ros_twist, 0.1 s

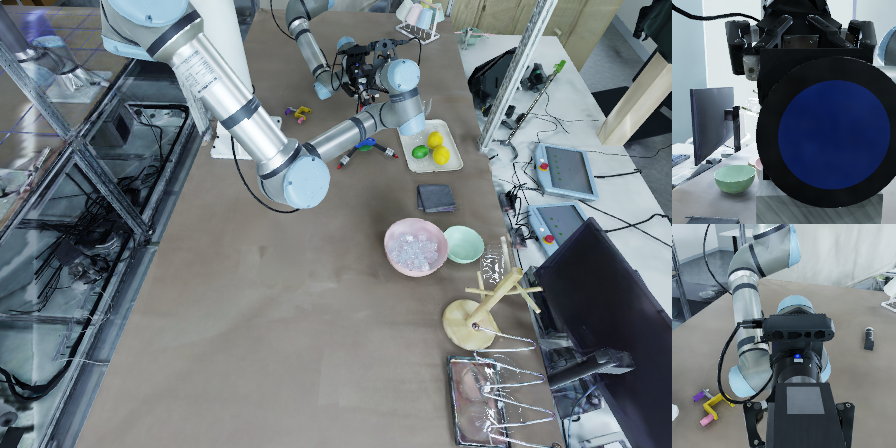R 493 -77 343, -24 81 -54, 96 29 1, 51. L 489 -54 248, 28 -95 -12, -96 -28 -1, 45. Camera 439 -1150 1009, -3 58 -82, 100 6 0

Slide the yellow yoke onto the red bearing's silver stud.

right_twist: {linear: {x: 0.000, y: 0.000, z: 0.000}, angular: {x: 0.00, y: 0.00, z: 0.00}}
right_gripper: {position: 0.011}
left_twist: {linear: {x: -0.045, y: 0.139, z: 0.015}, angular: {x: 0.03, y: 0.03, z: 0.01}}
left_gripper: {position: 0.045}
